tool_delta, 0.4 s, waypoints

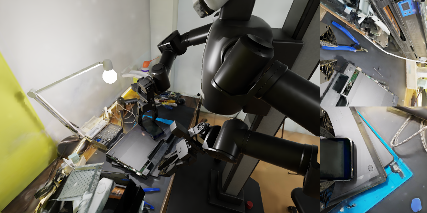R -71 659 700, 0 100 0, 82 0 57, 73. L 3 617 375, -71 69 -15, -8 14 99, 22. Camera 717, 0 61 79, 100 0 0

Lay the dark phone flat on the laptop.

R499502508500500500459 L500499500500501501501
